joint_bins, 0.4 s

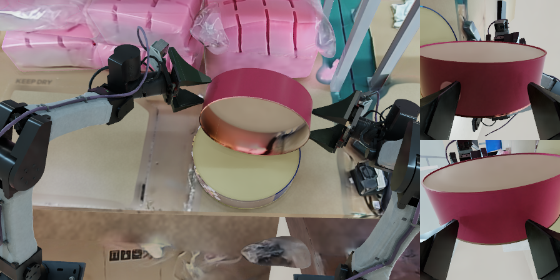R joints -19 118 49 46 -81 73, 382 -296 215, 45 89 -6, -12 -1 -99, 87. L joints -26 122 80 25 40 -72, 439 -13 264, 37 -90 -22, -2 -25 97, 87. Camera -86 -83 987, 47 5 -88, 5 -100 -3

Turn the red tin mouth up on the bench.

125 138 127 144 129 133 255 129 131 127 134 128 128 255
